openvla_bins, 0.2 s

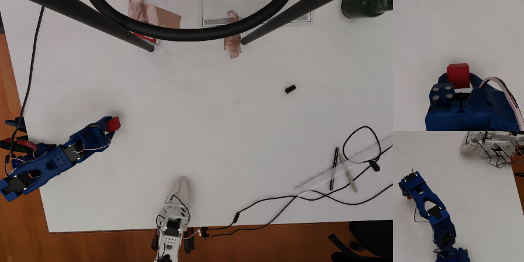R -238 -18 708, 22 -36 90, 15 93 34, 30. Camera 751, 0 26 -97

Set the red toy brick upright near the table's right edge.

121 150 133 127 124 142 35
